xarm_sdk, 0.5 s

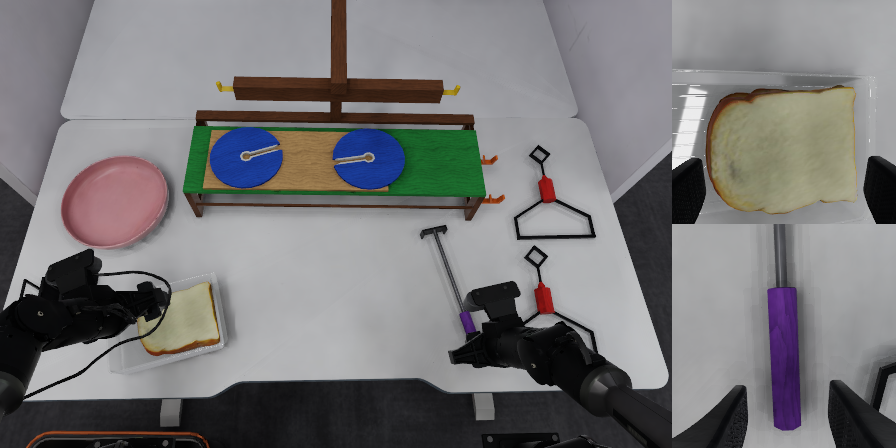R 191 -261 50, 27 6 -96, 21 -98 0, 43. L 231 301 127, 38 -20 -90, 24 -92 31, 80. Camera 13 6 849, 45 -2 -89, -1 -100 2
right.set_servo_cartesian([190.6, -261.1, 49.6, 179.9, -15.9, 12.4])
right.set_gripper_position(364)
left.set_servo_cartesian([230.9, 300.7, 127.4, 161.1, -17.4, 20.8])
left.set_gripper_position(678)

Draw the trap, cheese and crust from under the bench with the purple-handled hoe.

right.set_servo_cartesian([190.6, -261.2, 49.6, 179.9, -15.9, 12.4])
right.set_gripper_position(357)
left.set_servo_cartesian([229.9, 300.7, 130.2, 161.1, -17.3, 20.5])
left.set_gripper_position(683)
